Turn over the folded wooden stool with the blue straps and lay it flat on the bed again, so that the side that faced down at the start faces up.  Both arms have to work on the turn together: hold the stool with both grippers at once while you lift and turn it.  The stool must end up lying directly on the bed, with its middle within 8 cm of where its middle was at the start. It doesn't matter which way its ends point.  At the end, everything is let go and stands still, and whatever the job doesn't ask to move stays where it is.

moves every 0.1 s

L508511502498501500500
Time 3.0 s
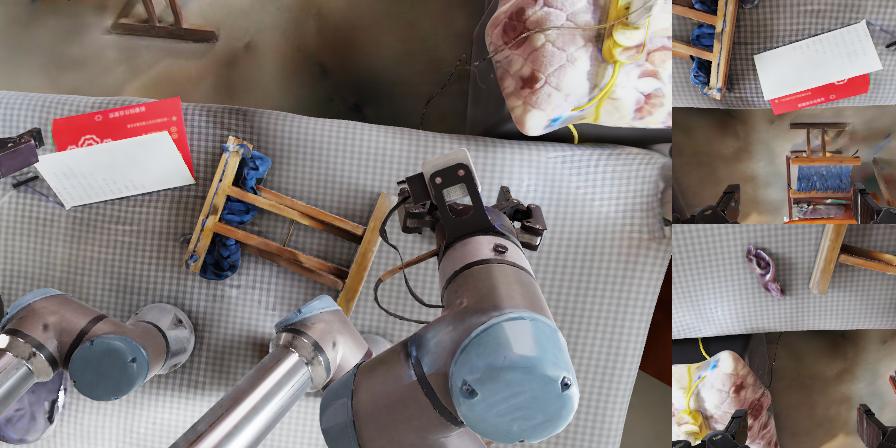C594 R529642260508588547401502514087 L384643278505588547401500512088

L529542504493504500500
L558586502486508500500
L584633491479513502500
L573617489481511502500
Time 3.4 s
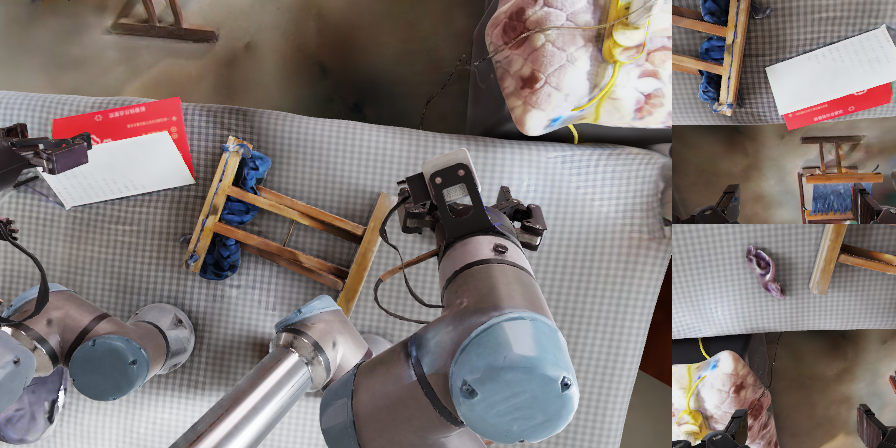C594 R529642260508588547401502514087 L395660279508592538402501517088

L553589488486508502500
L556606472483510503500
L559630453480512506500
L549612456482510505500
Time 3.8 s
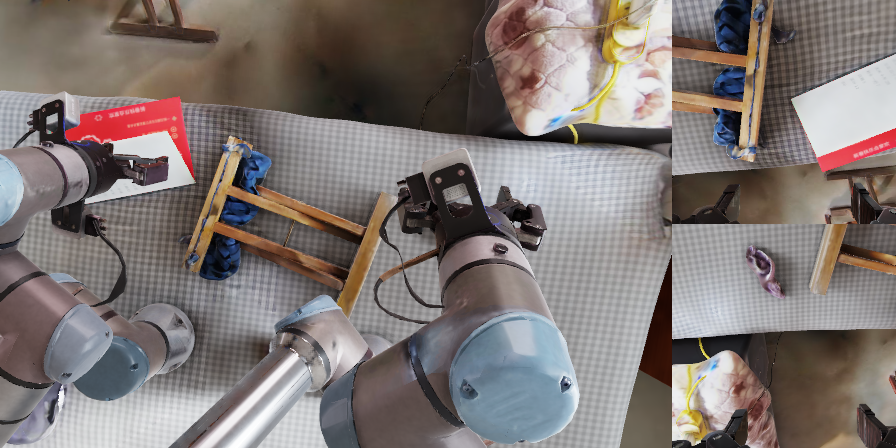C594 R529642260508588547401502514087 L410687273508597523403502526088

L545624441480511508500
L529589453486508506500
L521588448486508507500
L513571454489506506500
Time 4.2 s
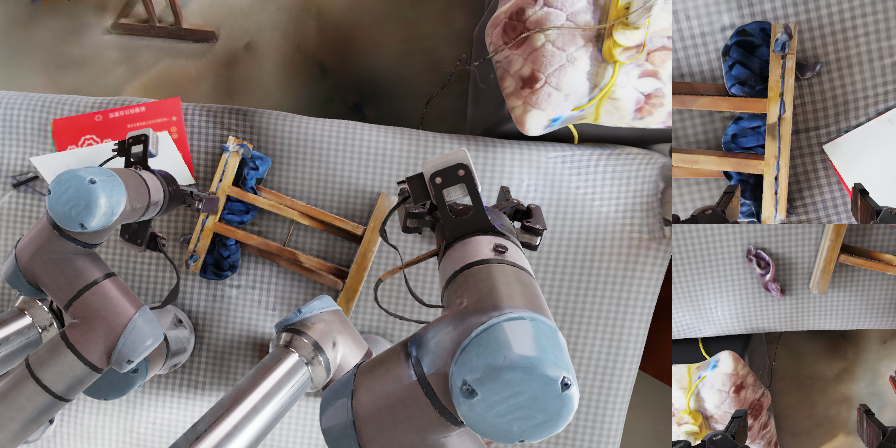C594 R529642260508588547401502514087 L419712261504600509406501533088

L508552466492504505500
L504533477495503503500
L502518487497501502500
L501509494
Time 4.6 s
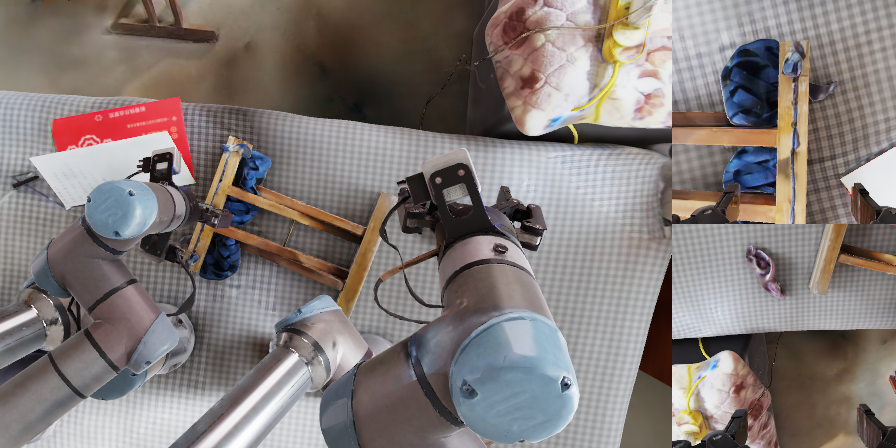C594 R529642260508588547401502514087 L420722254501600503406499535088

L500504497
L500502499
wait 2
R497510499498501501500
R489537494494503505500
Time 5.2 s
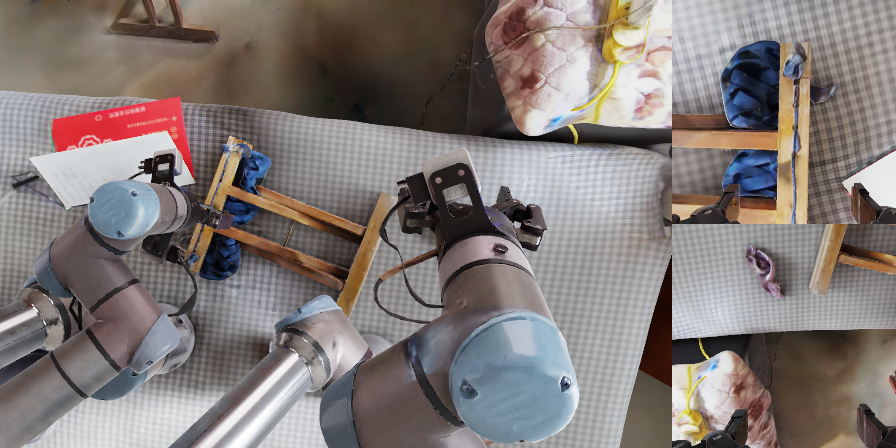C594 R529643260508588547401501514087 L420722254500600503406499535088

R476575485488506509500
R461617472480509513500
R465602474482508511500
R454626460477509511500
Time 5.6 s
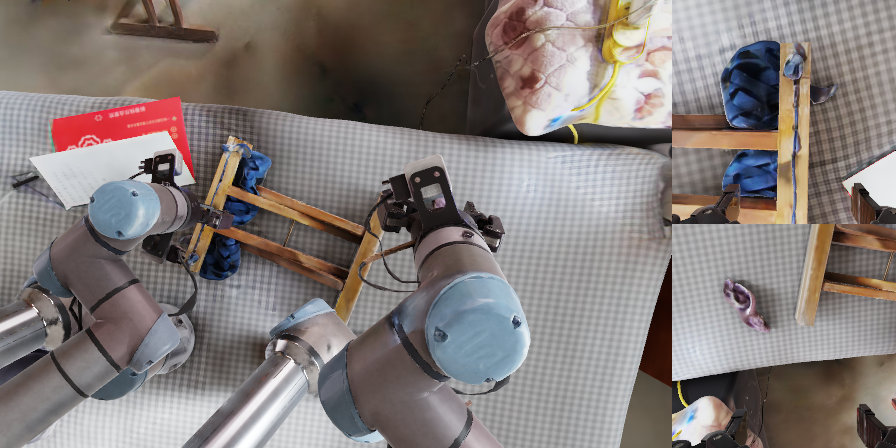C594 R522665255502594535402495520087 L420722254500600503406499535088

R464595468482507508500
R454616452477508507500
R464588461482506505500
R455606445478507504500
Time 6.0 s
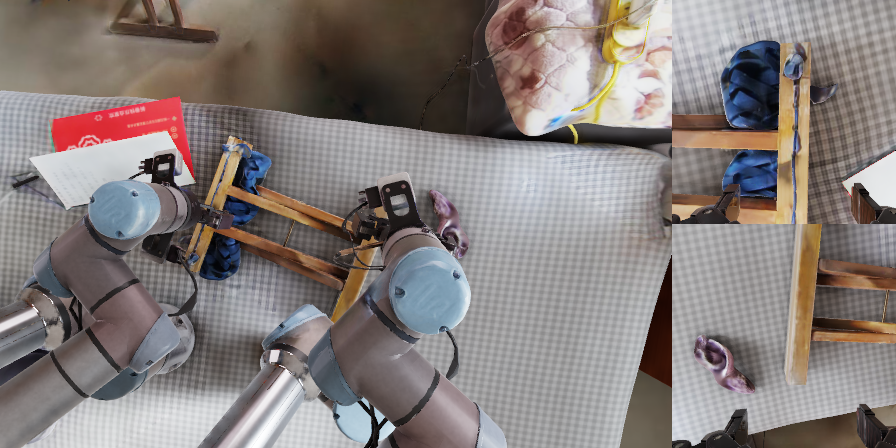C594 R512690246497598518404492527087 L420722254500600503406499535088

R452612432476508503500
R461591443480506502500
R463586440481506500500
R471566450485504499500
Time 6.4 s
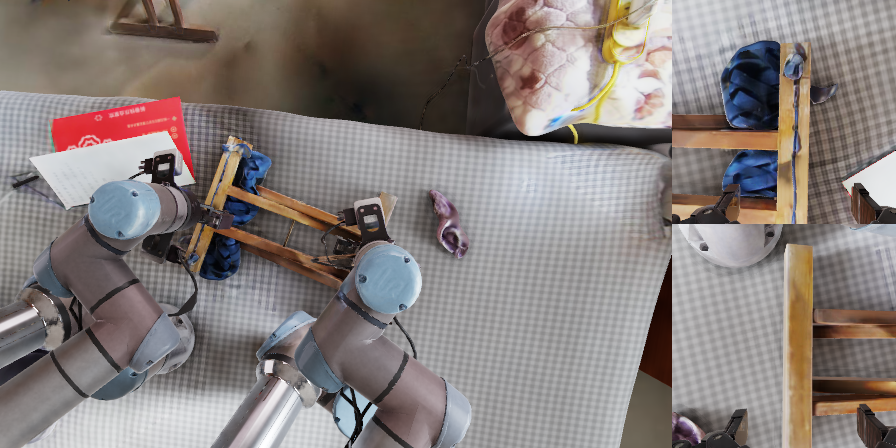C594 R502714232496600501406496534087 L420722254500600503406499535088

R480546464489503499500
R487528477493502499500
R493515487496501500500
R497507494
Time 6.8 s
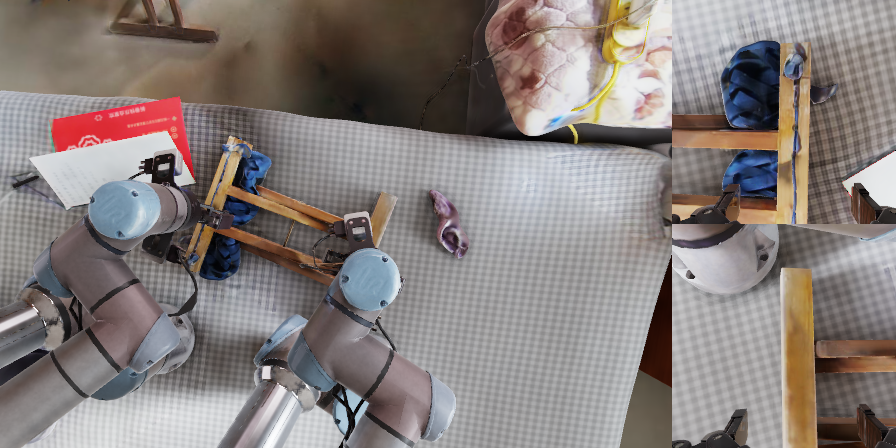C594 R498722225497600494407499536087 L420722254500600503406499535088

R499504497
R499502498
hold
hold
hold
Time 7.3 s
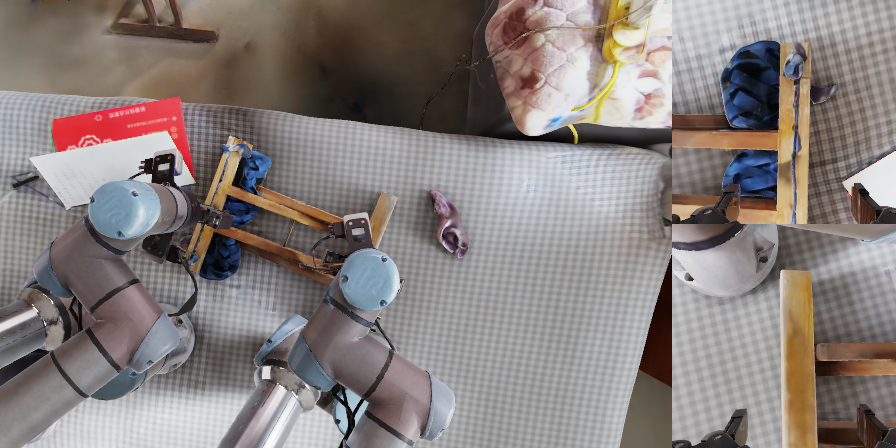C594 R498723224496600493407499536087 L420722254500600503406499535088

R500506501500500500487 L500504501500500500486
R501511502500500499487 L500509502500500500486
R501516504500500499485 L500513503500500500485
R501519504 L500516504
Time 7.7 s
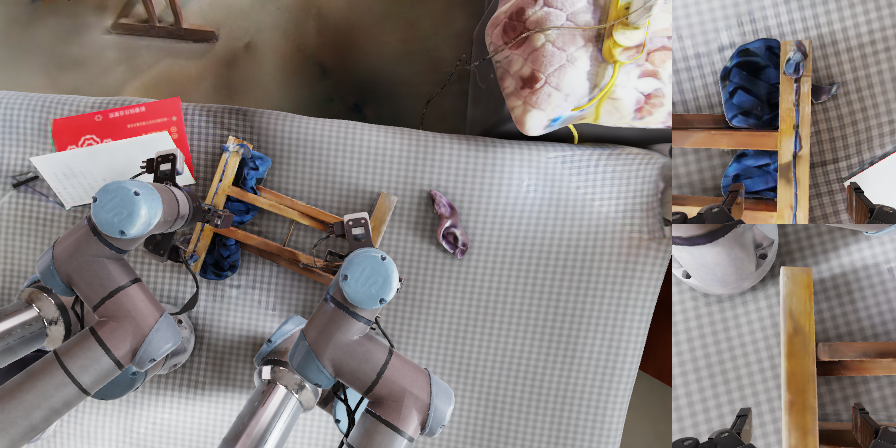C594 R498725225497600493407499536078 L420724254500600503406499535078

R501521504500500499489 L499518504500500499488
R501521504 L499519504
R501522503500500500495 L499519503500500499495
R501522503 L500519502
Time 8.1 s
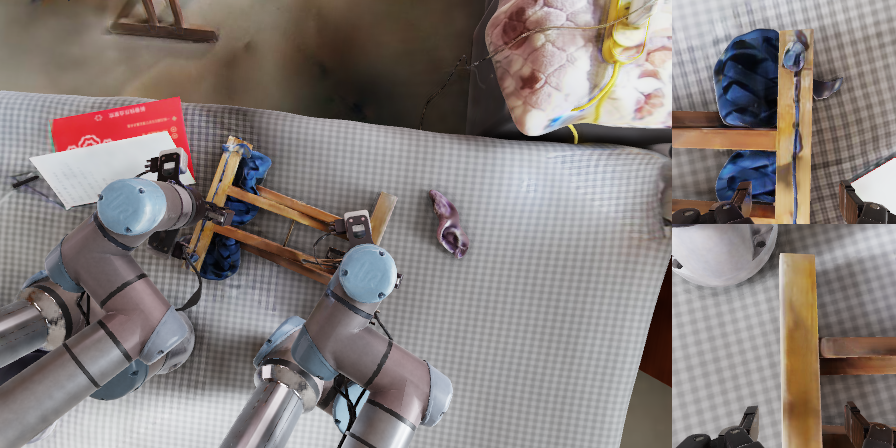C594 R498730226497600493407500536071 L420728255501600503406500535071

R500523502500500500495 L500519502
R500522501 L500519501
R500517501 L500515501
R500516501 L499514501
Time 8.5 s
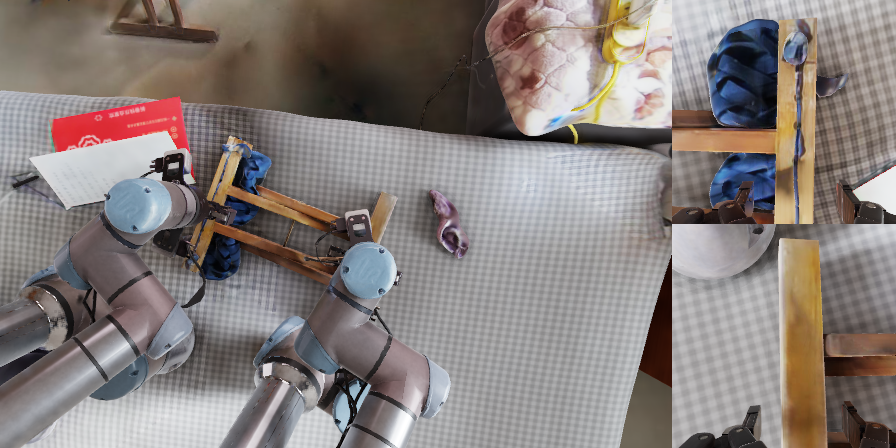C594 R498735226497600493407500536067 L420733255501600503406500535069

R500515501 L499513501
R500514501 L499512501
R500514501500500500492 L499512500500500500490
R500514500500500500492 L500511500500500500490
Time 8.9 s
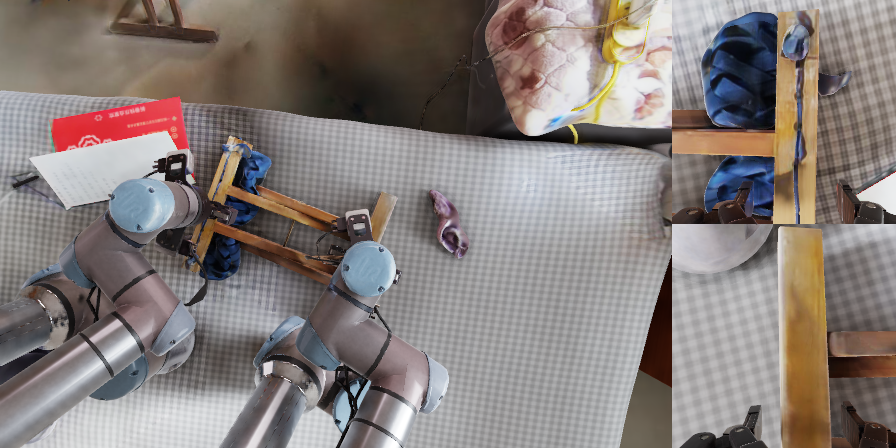C594 R498738226497600493407500536067 L420736256501600503406500535069

R500511500500500500492 L500509500500500500490
R500509500 L500507500
R500507500500500500489 L500506500500500500488
R500504501500500500494 L500504500500500500494
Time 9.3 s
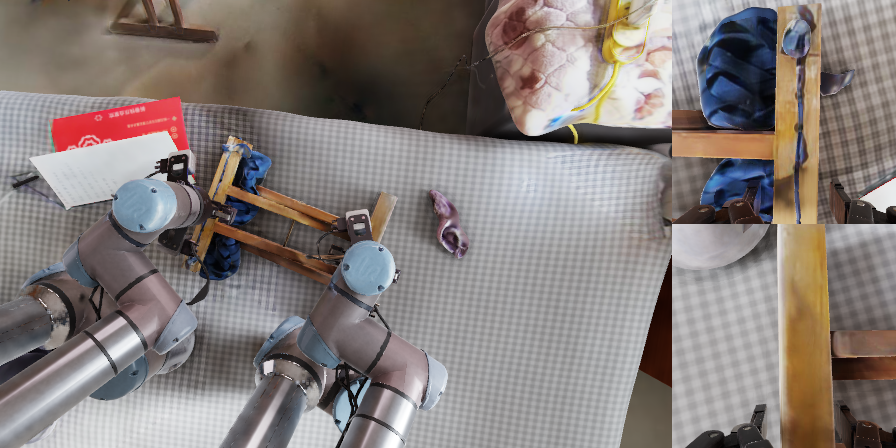C594 R498741226497600493407500536058 L420737256501600503406500535058

R500502501500500500494 L500502500500500500494
R500500501500500500460 L500501500500500500460
R500500500500500500460 L500500500500500500460
R500499500500500500462 L500499500500500500462
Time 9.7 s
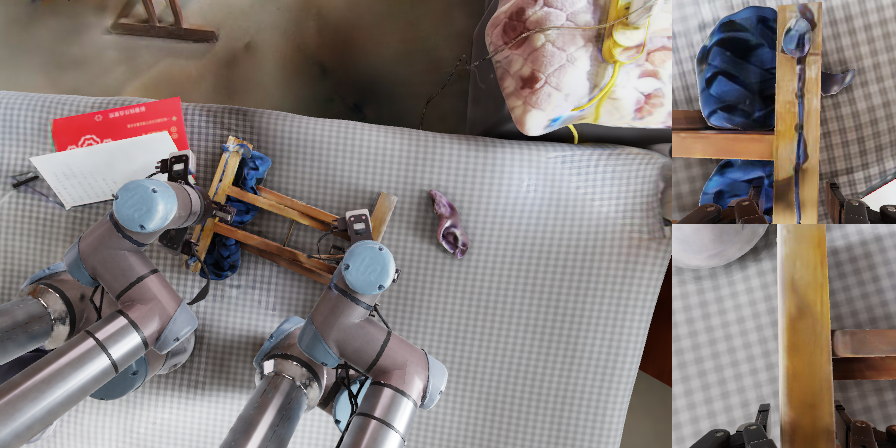C594 R498741226497600493407500536048 L420738256501600503406500535049

R500499500500500500462 L500499500500500500462
R500498500500500500470 L500499500500500500469
R500498501500499500478 L499498501500500501479
R500497501500499500478 L500497501500500500479
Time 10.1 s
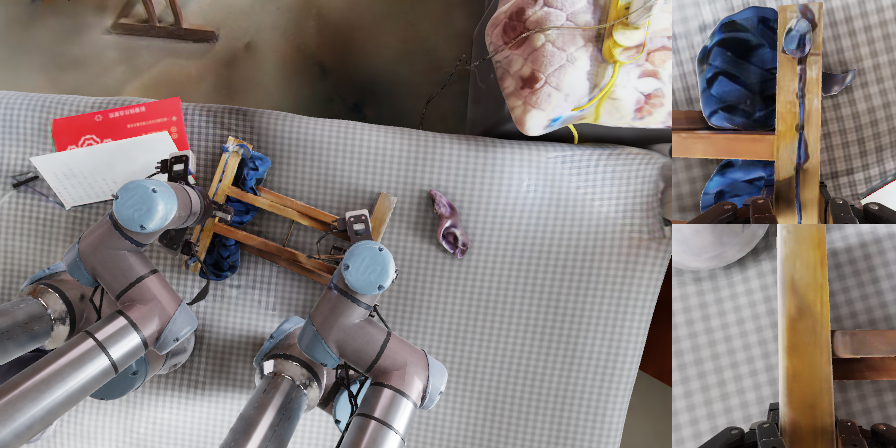C594 R498741226497600493407500536036 L420738255501600502406500535035

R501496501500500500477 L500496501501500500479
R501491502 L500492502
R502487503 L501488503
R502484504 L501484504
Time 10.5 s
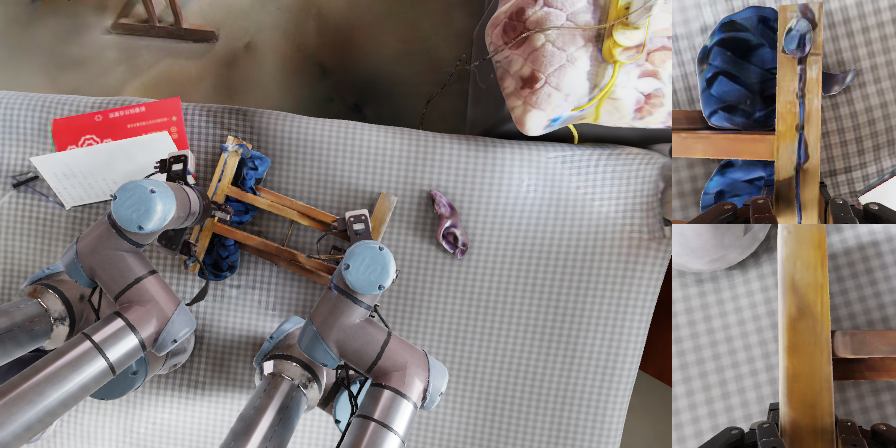C594 R498740226497600493407500536036 L420736255501600503407500535035

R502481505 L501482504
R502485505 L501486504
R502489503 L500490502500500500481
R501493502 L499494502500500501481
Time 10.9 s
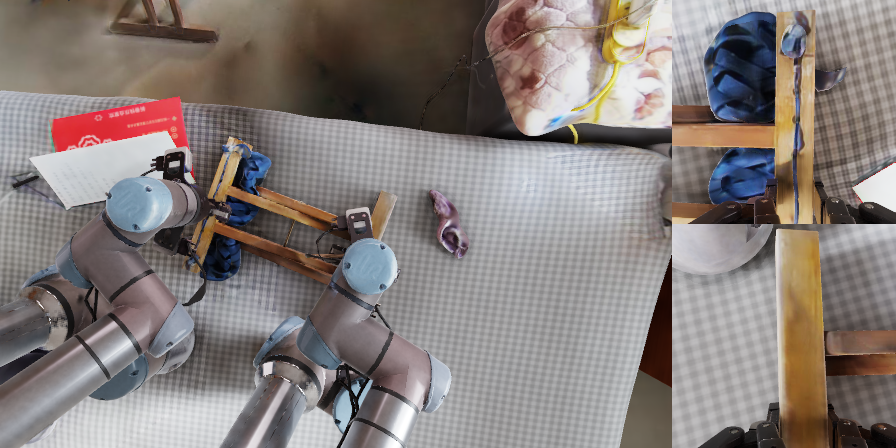C594 R499736227497600493407500536036 L421732256501600503406500535028

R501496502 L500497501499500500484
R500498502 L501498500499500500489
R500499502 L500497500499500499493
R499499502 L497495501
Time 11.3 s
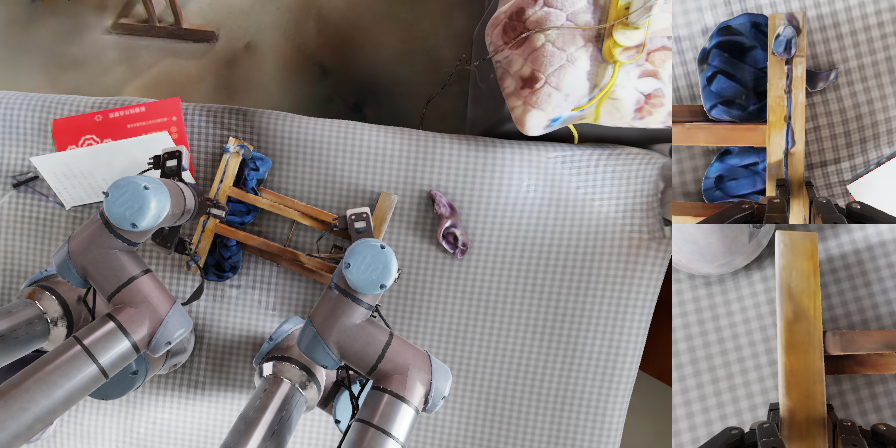C594 R499736227497600492407500536036 L419732257500600503406499535015

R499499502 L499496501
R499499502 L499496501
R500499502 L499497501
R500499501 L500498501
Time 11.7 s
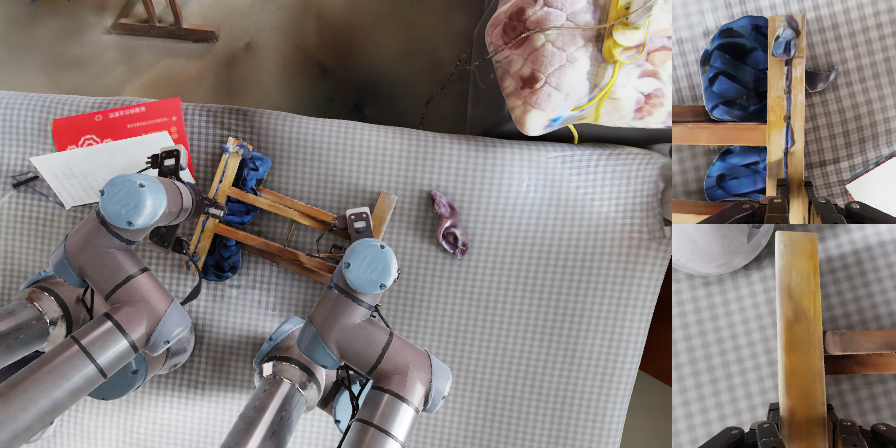C594 R499736227497600492407500536036 L419731257501600503406500535014

R500499501
R500499501
R500499501
R501499501501499500529 L500500501500500500540
R501499501501499500529 L500500501500500500540
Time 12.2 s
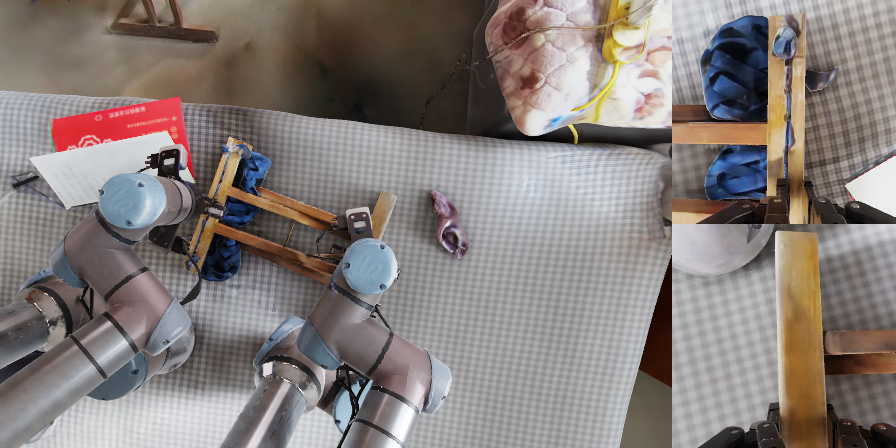C594 R499736227497600493407500536036 L419731257501600503406500535014

R501499501501499500529 L500500500500500500540
R501499501500500500529 L500500500500500500540
R500500500500500500527 L500500500500500500540
R500500500500500500510 L500500500500500500529
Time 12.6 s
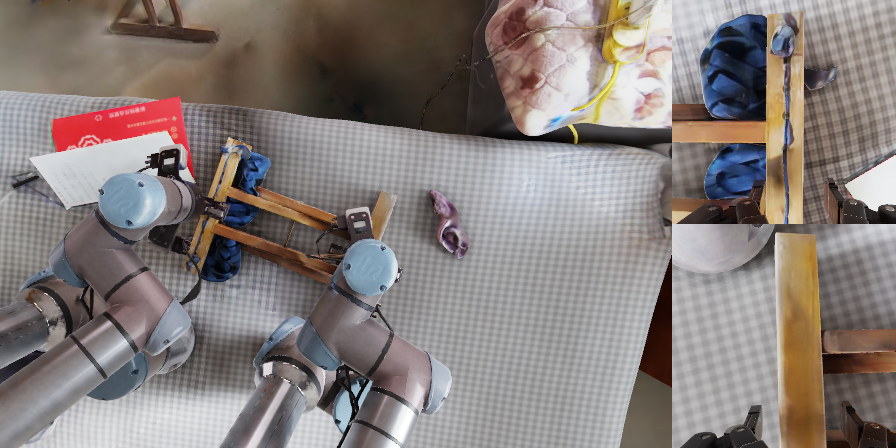C594 R499735227497600493406499535066 L419731257501600503406500535052

L500500500500500500514
L500500500500500500510
L500500500500500500508
hold
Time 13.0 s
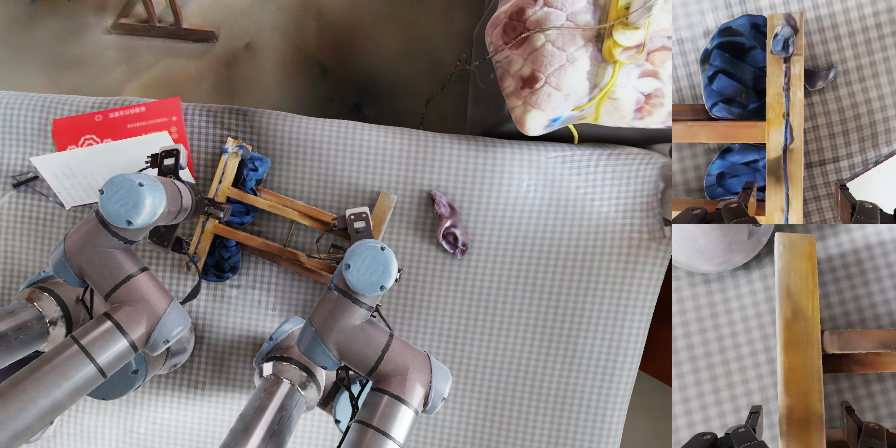C594 R499735227497600494406499535065 L419731257501600503406500535065

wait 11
R500504500 L501504497
R500508499 L503508493
R500508499 L503509493
R500511498 L503512492500499500500
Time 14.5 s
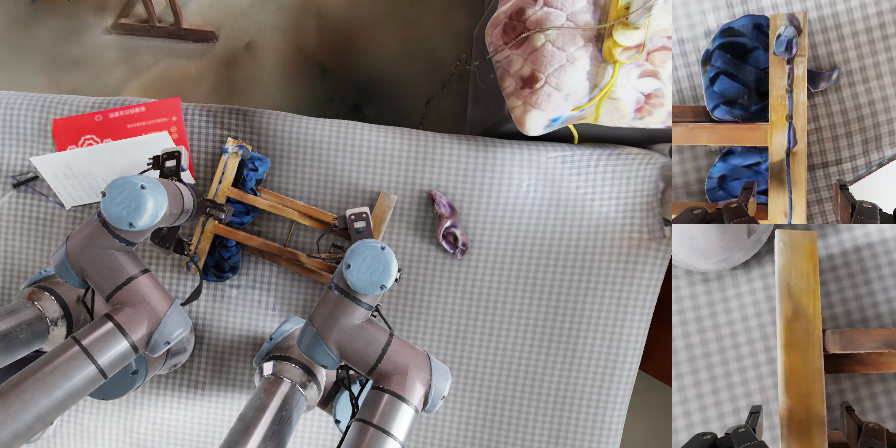C594 R499737227497600493406499535065 L420732256501600503406500535065

R500511498500499500500 L502514493
R500511498 L501514495
R500511499500498500493 L501514496500499501493
R500511499500498500493 L500514498500499501493
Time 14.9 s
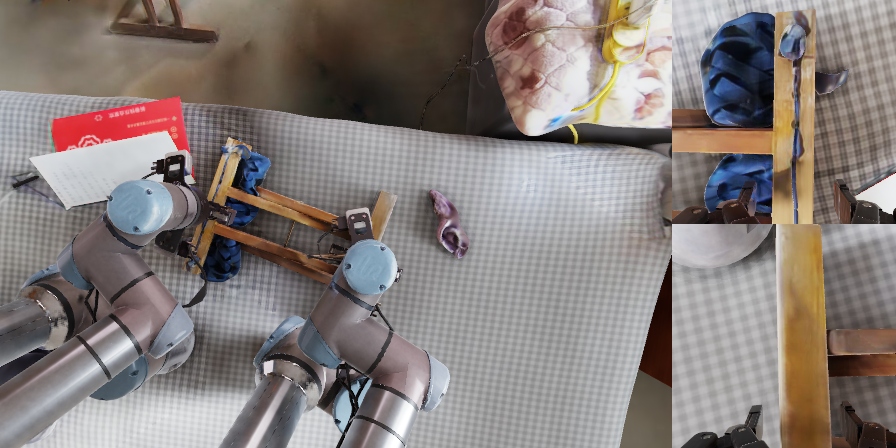C594 R499739227497600494406499535065 L420735255501600503406500534065

R500509499500499500493 L500511498500499501493
R499507499500499500487 L500510499500499500487
R499506499500500500491 L500508499500500500490
R499504500500500500494 L500506499500500500494
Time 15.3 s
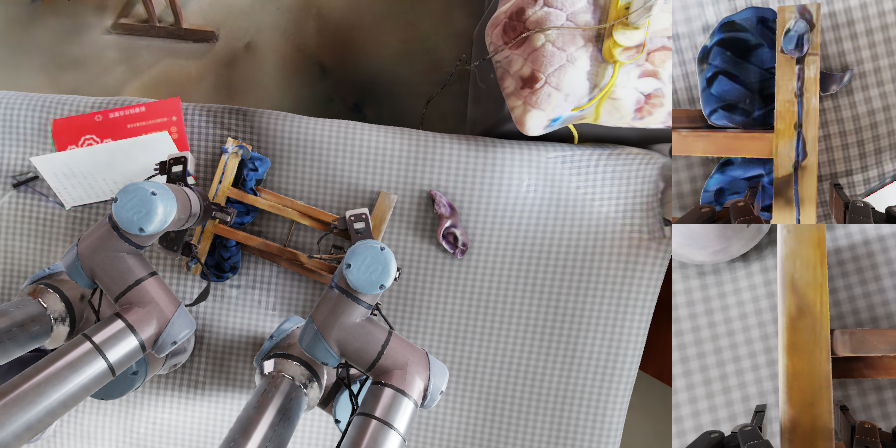C594 R499741227497600494406499534056 L420737255501600503406500534056

R500502500500500500494 L500503499500500500494
R500501500500500500460 L500502499500500500460
R500500500500500500462 L500501499500500500462
R499499499500500500462 L499500499500500500462
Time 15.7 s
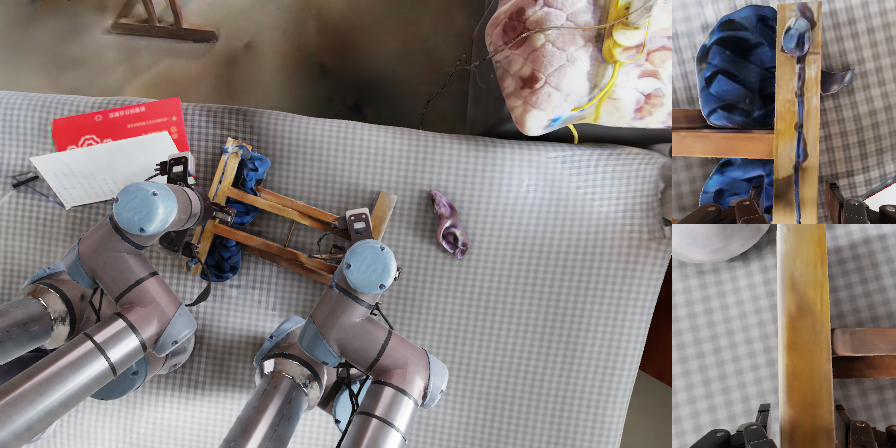C594 R499741227497600494406499534048 L420738255501600503406500534048

R499499499500500500462 L499500499500500500462
R499499499500500500471 L499499499500500500469
R500499500500500500477 L499499500500500501479
R500498500500500500477 L499498500500500501479
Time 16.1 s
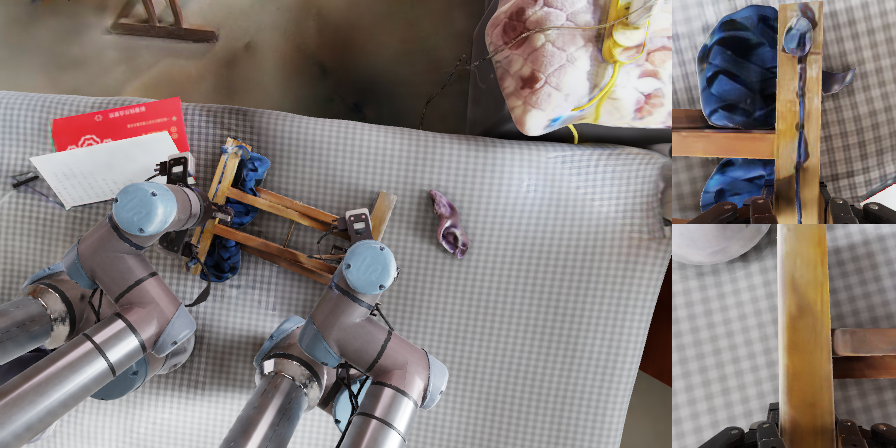C594 R499741226497600493406499534036 L420737255501600503406500534035

R500496500500500500477 L499497500500500501479
R501492501 L500492501
R501487502 L500488502
R502484504 L501485503
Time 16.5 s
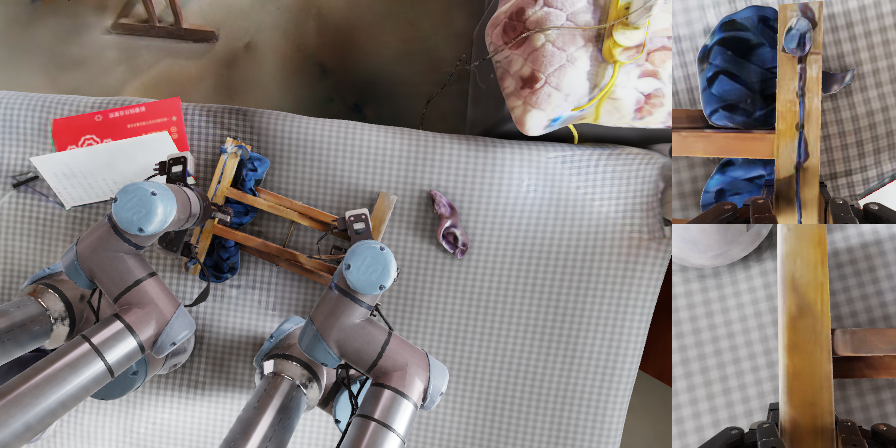C594 R499739226497600493406499534037 L420736255501600503406500534035

R502482505 L501483504
R502486504 L501486503
R501490503 L500490502
R501494502 L500494502
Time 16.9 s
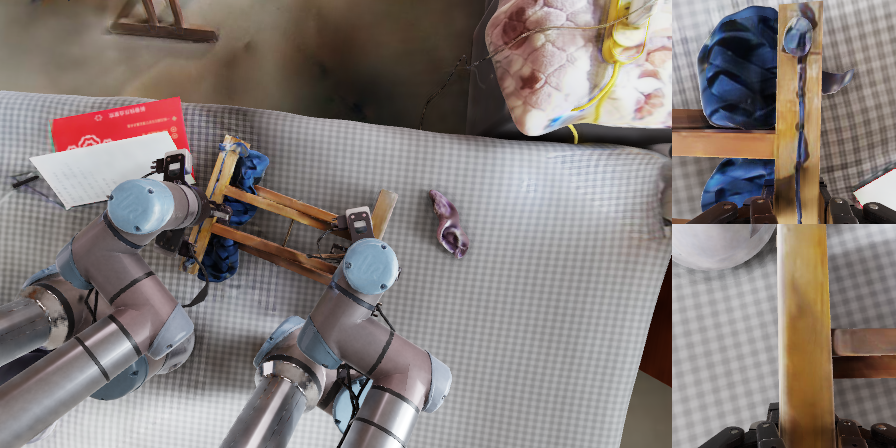C594 R499736227497600493406499534037 L421733255500600503406499534035

R500496502 L499497501
R501498501
R500498501
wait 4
R501494504 L500495502
R501489506500499500490 L500490503
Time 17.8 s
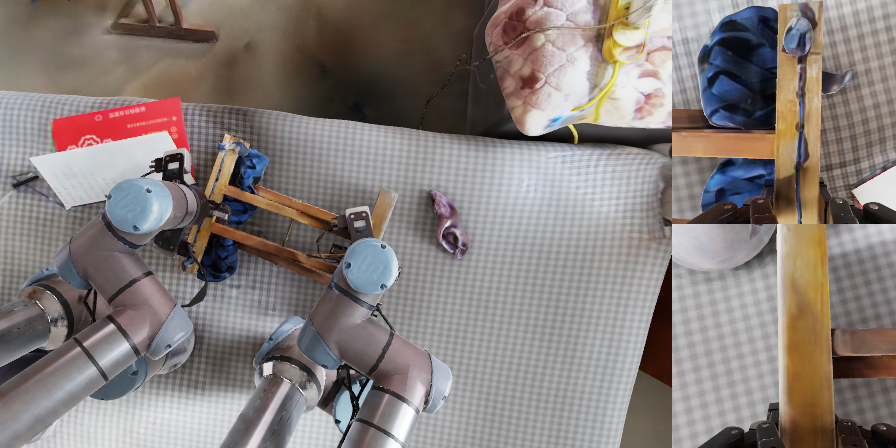C594 R499735227497600493406499534037 L421732256500600503406499534035

R502485509500498500490 L500485503500498500490
R502482511500497500490 L499482503
R503481512500496500490 L499481501500496500490
R503481513500495500490 L498481500500495500490
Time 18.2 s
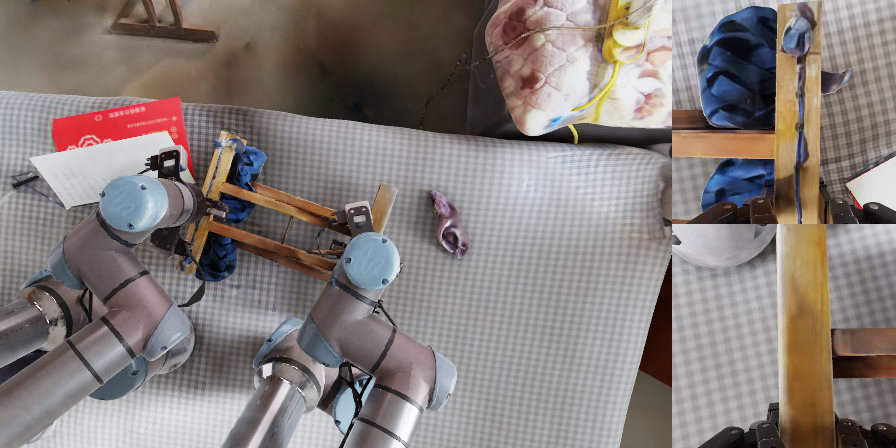C594 R499731230497600493405499532037 L420728256500600503405499532035

R503481514497494500490 L498481500497494500490
R503481514495494501490 L498481499495494501490
R503481513491494502490 L499482499491494502490
R503481513487494503490 L499481499487494503490
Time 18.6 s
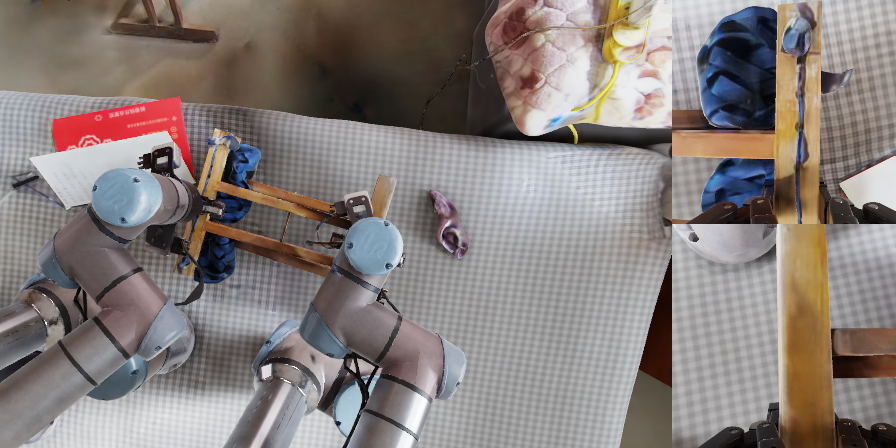C594 R500726233497599490404500528037 L420723256499600499404500528035

R503481512482494504490 L499481499482495504490
R503480512477495505490 L499481500478495505490
R503480511474495506490 L499481500474495506490
R503480511471495506490 L499481499472495506490
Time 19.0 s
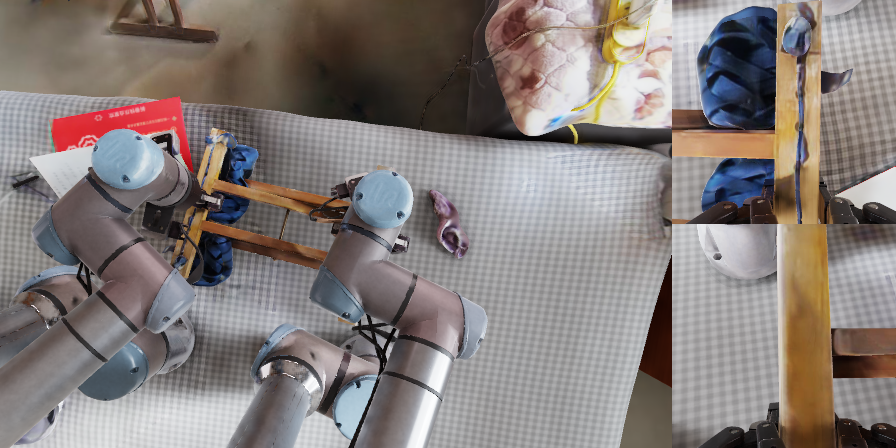C594 R501721236494596472403500523037 L420719256496598482403500523035

R503480511470495506490 L499482499470494506490
R502480511469495506490 L499482499469494506490
R502479511469495505490 L499482498469494505490
R502479511468494505490 L499482498468494505490
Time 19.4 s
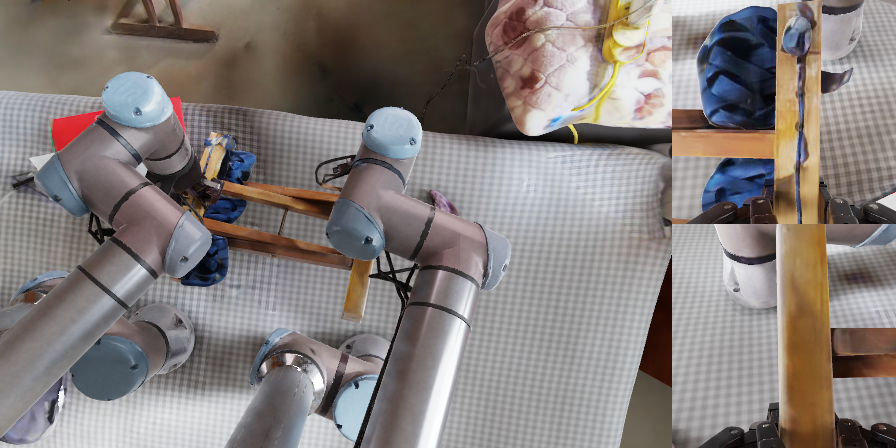C594 R501716239491585449402501519037 L419714256492590458402500519035

R502478511468495505490 L500482499468495505490
R502478510468495505490 L500481499468495504490
R502478510467496505490 L500481501467496504490
R502478509467497504490 L500481503467497504490
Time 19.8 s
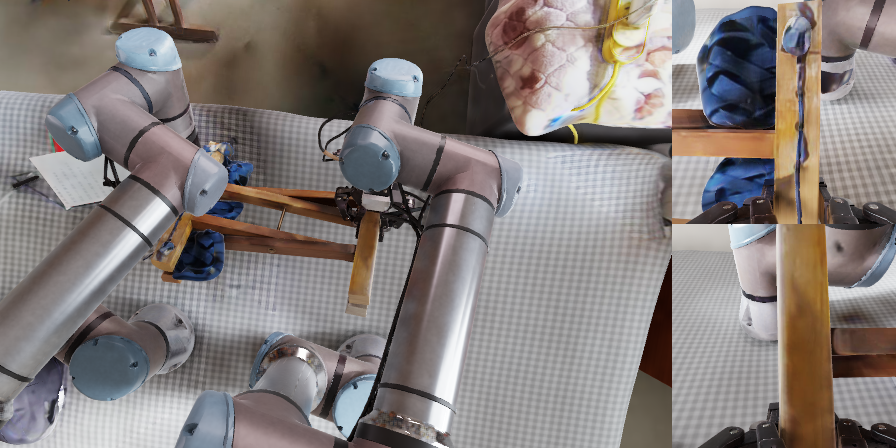C594 R501711241490568428401501515037 L419710255491575435401501515035

R502479509467498504490 L501482505467498504490
R502479509467499504490 L501483508467499504490
R502480510467499504490 L502484510467500504490
R502481511467500504490 L502485512467500504490
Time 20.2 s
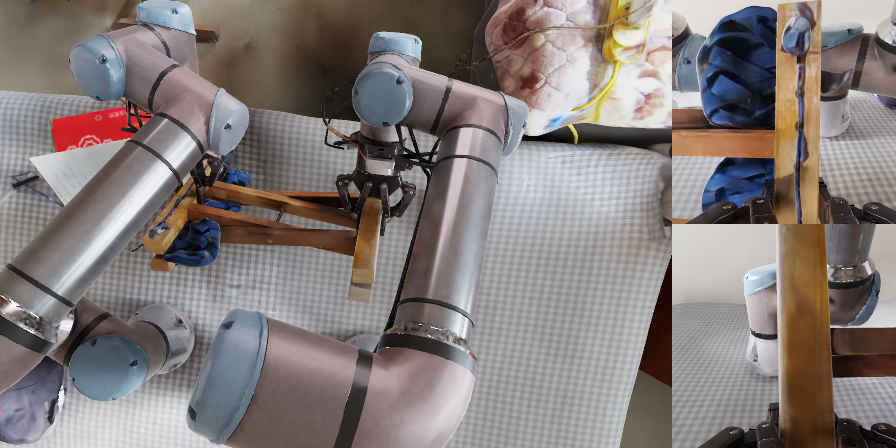C594 R502706244489546412401501513037 L419705257490555417401501513035

R502483514466500504490 L502487514466500504490
R502485516466500504490 L502490516466500504490
R502489517468500504490 L502493518468500504490
R502493518471500504490 L502497518471500503490
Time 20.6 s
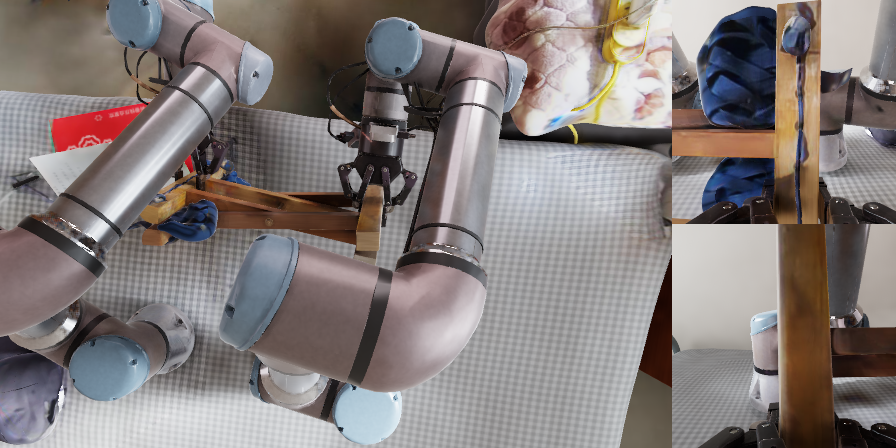C594 R502702247488520403401502513037 L420703261488529405401502513035

R502496516476500503490 L502499516476500503490
R502500515480500502490 L502502515480500502490
R502502513484500502490 L502504513484500502490
R502503512487501501490 L502505512487500502490
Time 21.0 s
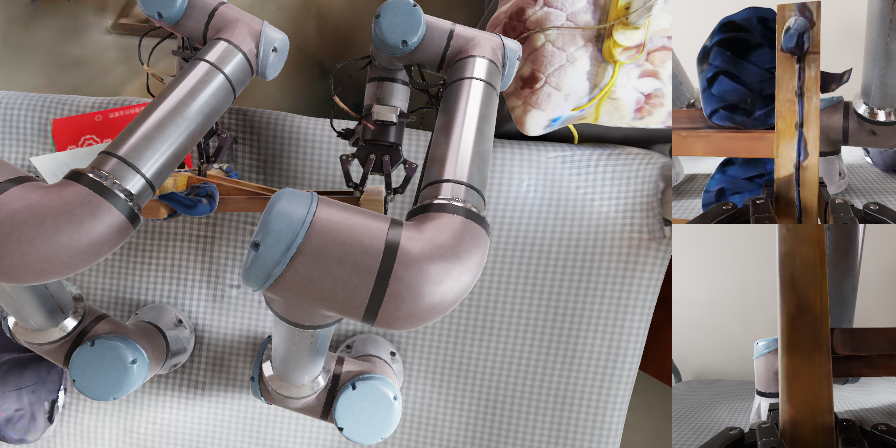C594 R503702251488502401401502512037 L420703264487512402401502513035

R501504510489501501490 L502505510490500501490
R501505508492501501490 L501506508492500501490
R501506506494500501490 L501507506495500501490
R501507505496500501490 L501507505496500501490
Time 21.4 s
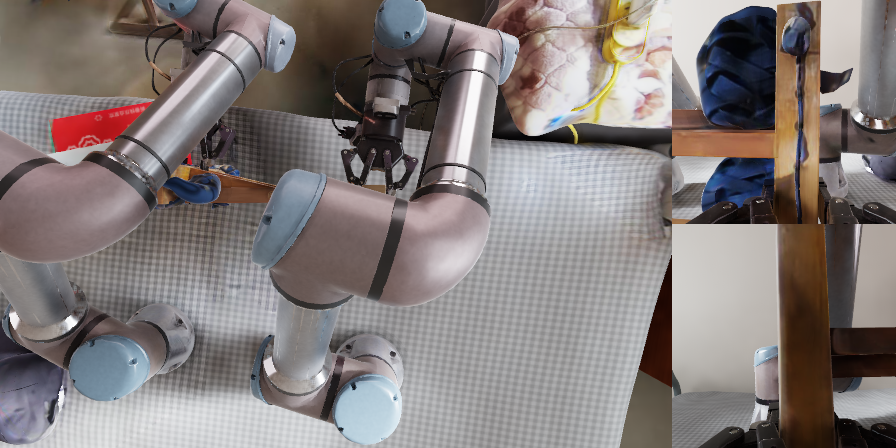C594 R503703253487495401401502513037 L421704267487505401401502513035

R500507504 L501507504
R500507503 L501507503
R500506502 L500506502
R500505501498500500490 L501505502
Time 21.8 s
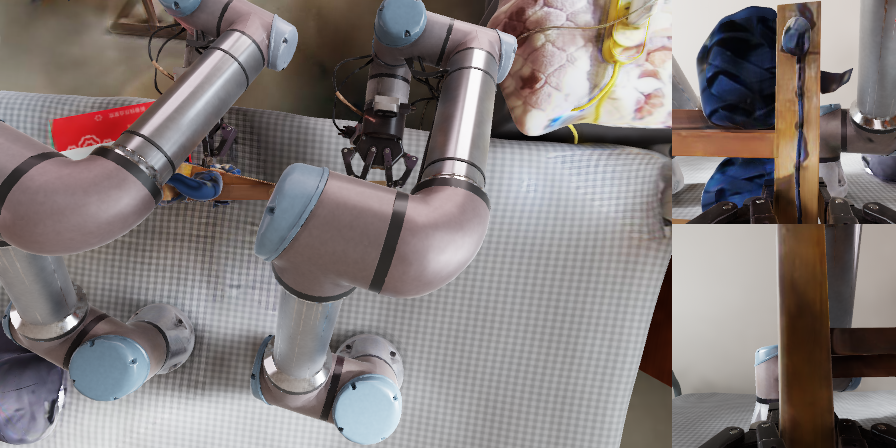C594 R503704254487493401401502513037 L421706267487503401401502513035

R500505501 L501505501
R500505501 L501505501
R500505501 L501505501
R500505501 L500505501
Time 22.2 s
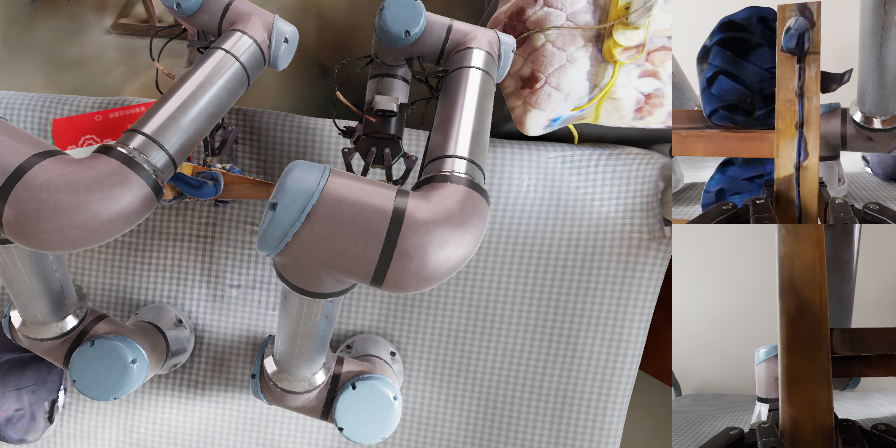C594 R503705254487493401401502512037 L421707268487503401401502513035

R500505500 L500505501
R500505500 L500505501
R500505500 L500505501
R500505500 L501505501
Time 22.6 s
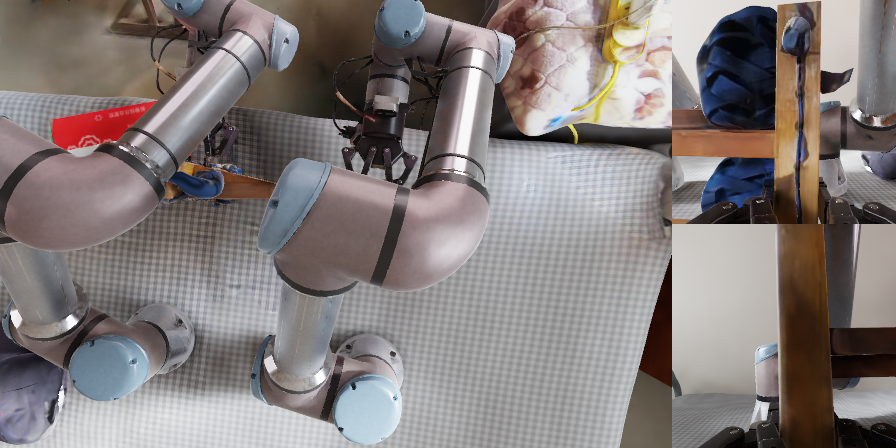C594 R503706254487492401401502512037 L421708268487503401401502513035

R500505500 L501505501
R500505500 L501505501
R500505500 L501505500
R500505500 L501505500
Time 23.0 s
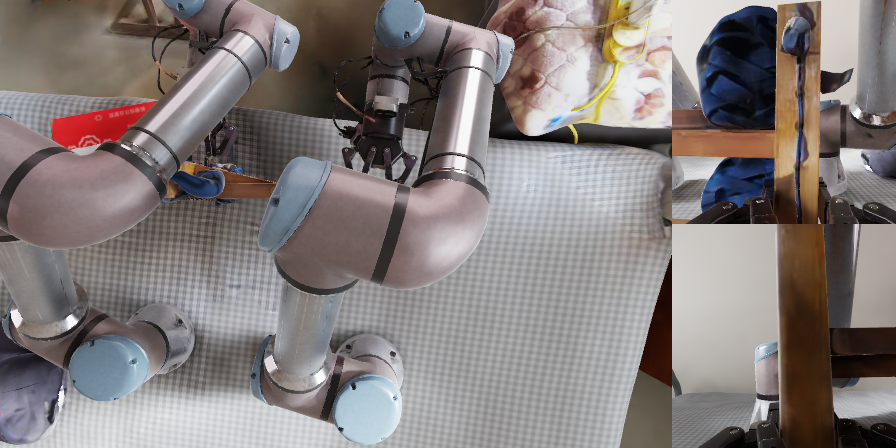C594 R503707254487492401401502512037 L421709268487503401401502513035

R500504500 L501504500
R500503500 L500503500
R500502500
hold
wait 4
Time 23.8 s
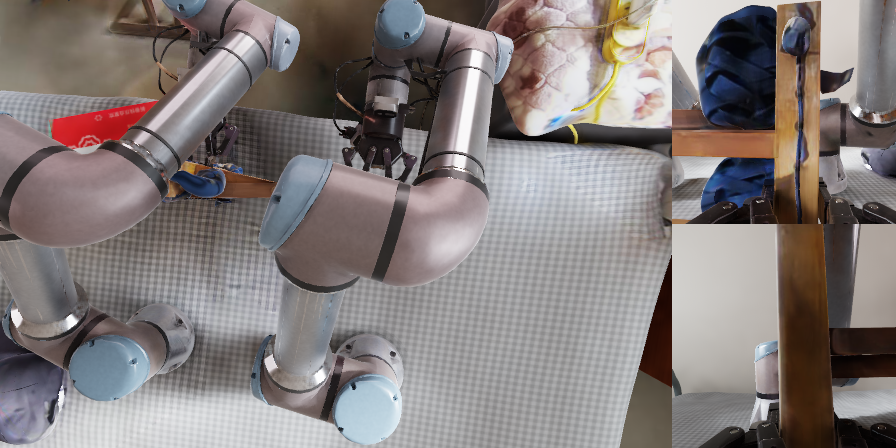C594 R503708255487492401401502512036 L421710268487503401401502513035

hold
hold
R500500500500500500529 L501500500499500500531
R500500500500500500529 L501500500499500500531
R500500500500500500529 L501499500499500500531
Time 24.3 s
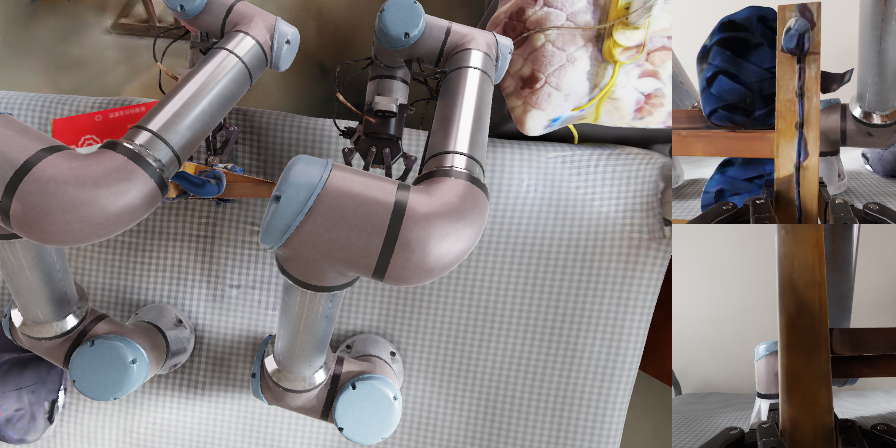C594 R503708255487492401401502512037 L421710268487503401401502513035

R500500500500500500529 L501499500500500500531
R500500500500500500527 L501499500500500500530
R500500500500500500510 L501500500500500499514
hold
